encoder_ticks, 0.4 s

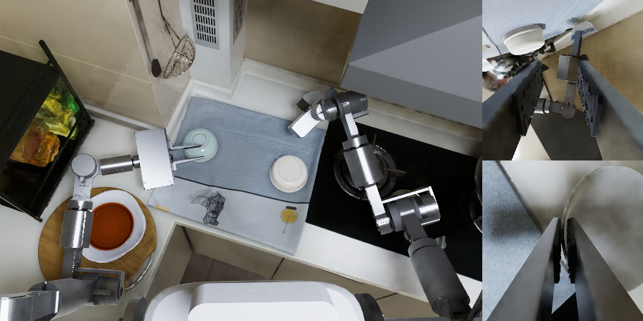R joints 148 -89 -112 -56 12 85 -26, 692 -220 51, 46 0 -89, 61 -73 31, 4. L joints -102 -92 95 -92 -74 74 -87, 534 123 120, 24 -95 -18, 93 17 34, 28. Camera 12 32 1244, 40 -3 -92, -2 -100 2
3737,1034,770,1415,2185,3014,1758,4,891,999,3128,1006,1210,2889,1056,28

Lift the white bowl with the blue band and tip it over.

3740,1034,772,1409,2186,3022,1757,0,891,999,3128,1006,1210,2889,1056,28
